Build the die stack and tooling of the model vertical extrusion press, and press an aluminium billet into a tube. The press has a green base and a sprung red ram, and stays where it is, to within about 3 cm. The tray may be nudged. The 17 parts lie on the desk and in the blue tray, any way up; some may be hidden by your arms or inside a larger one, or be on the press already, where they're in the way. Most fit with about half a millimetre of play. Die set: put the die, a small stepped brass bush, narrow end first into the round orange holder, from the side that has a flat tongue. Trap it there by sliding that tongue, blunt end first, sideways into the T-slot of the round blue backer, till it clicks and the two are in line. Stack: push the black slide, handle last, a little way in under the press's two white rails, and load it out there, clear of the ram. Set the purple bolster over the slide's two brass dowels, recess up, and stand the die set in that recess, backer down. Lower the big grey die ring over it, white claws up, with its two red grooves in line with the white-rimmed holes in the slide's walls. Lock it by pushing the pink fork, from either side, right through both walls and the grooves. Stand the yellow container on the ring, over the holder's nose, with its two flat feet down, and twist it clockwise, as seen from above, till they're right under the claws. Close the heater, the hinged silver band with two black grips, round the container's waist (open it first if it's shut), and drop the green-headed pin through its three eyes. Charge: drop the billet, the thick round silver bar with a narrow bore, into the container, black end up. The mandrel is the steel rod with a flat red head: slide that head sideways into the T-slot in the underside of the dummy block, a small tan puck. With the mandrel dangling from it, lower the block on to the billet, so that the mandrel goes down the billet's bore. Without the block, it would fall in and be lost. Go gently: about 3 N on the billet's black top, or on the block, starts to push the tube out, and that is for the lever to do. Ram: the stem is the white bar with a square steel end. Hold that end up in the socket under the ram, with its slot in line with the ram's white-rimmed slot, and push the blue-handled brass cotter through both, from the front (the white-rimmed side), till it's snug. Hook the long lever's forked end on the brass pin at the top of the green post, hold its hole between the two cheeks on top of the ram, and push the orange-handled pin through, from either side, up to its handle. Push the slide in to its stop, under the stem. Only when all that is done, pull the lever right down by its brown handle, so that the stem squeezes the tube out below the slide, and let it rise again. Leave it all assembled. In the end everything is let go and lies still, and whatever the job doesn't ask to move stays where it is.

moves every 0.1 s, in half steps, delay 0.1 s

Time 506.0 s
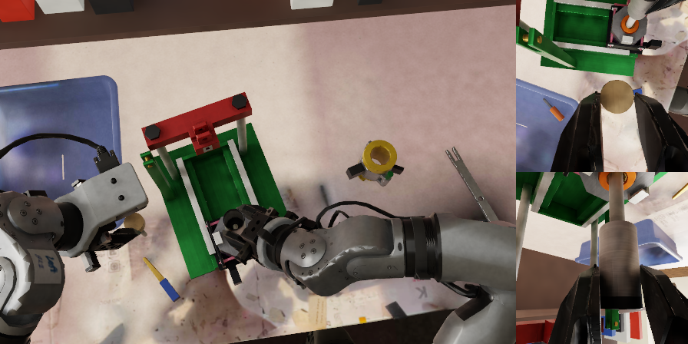C574 R497685286444572540444503417028e567642269 L471671285548586518543494410023e439641235

R500464504
R500476502
R500488504
R500496504
R500496504
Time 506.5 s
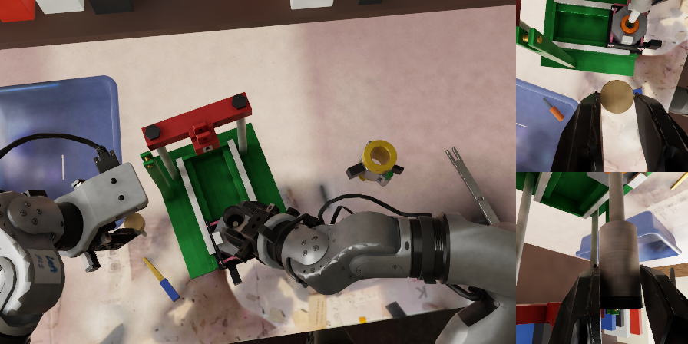C574 R497681286444572540444503417028e567640268 L471671285548586518543494410023e439641235

R500496502
R500496502
R500496502
R500496502
R500496502
R500496502
R500496502
R500496504
R500498504
hold
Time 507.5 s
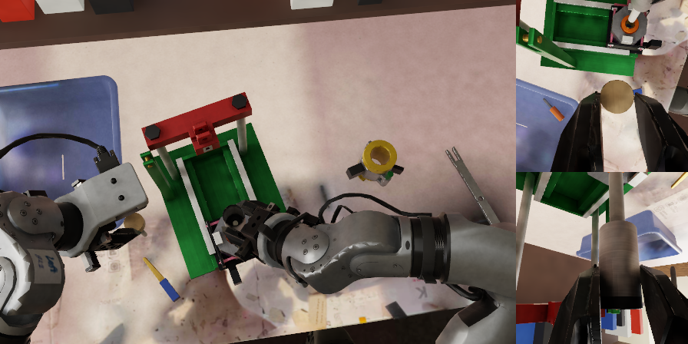C574 R497680287444572540444502417028e567639268 L471671285548586518543494410023e439641235

hold
hold
R508488503
R518478505
R526486522502502504490
R529500534499500508490
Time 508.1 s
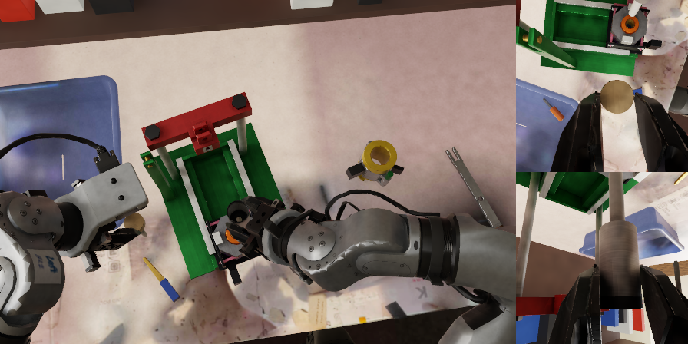C574 R500678288443572541443501418028e570640266 L471671285548586518543494410023e439641235

R542518550501500510490
R555526561503500508490
R576542558506500502490
R590554551504498494490
R594560534503498488490
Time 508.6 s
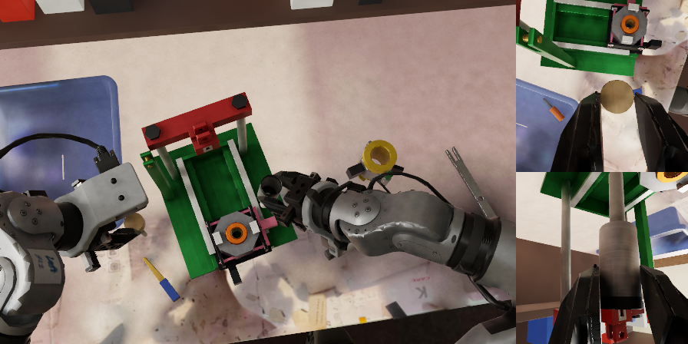C574 R513685299440569541442497419028e579645262 L471671285548586518543494410023e439641235

R585556519499496486490
R562556507499496488490
R540558503499496490490
R518552499500496496490
R506544500e506530504
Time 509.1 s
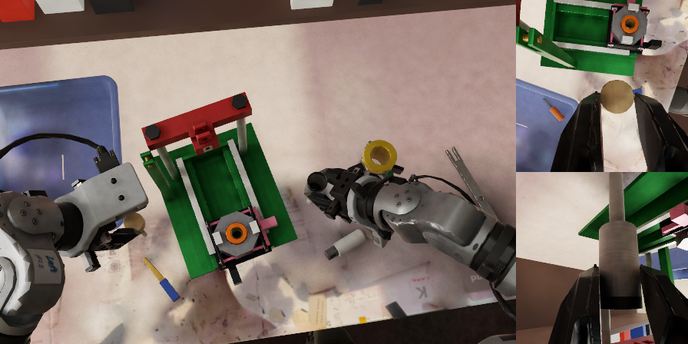C574 R526696301444573539443500418028e584648258 L471671285548586518543494410023e439641235

R498528500e504524504
R494512502
R496500506
R496506502
R498508500
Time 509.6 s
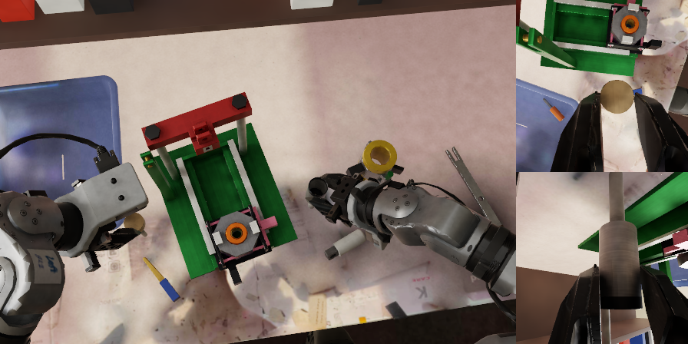C574 R526701301444573538444500417028e584652259 L471671285548586518543494410023e439641235

R500508500
R500510498
R500512496
R500514494
R503518492496500496490
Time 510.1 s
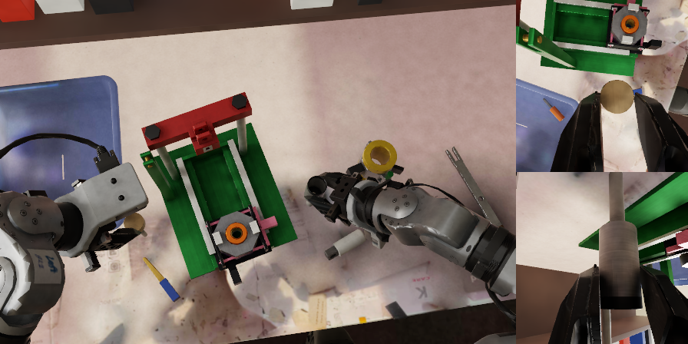C574 R526701302443572539444500417028e584653259 L471671285548586518543494410023e439641235

R503520492496500496490
R503520490496500496490
R505520490494498496490
R505522490494498496490
R505524488494498496490
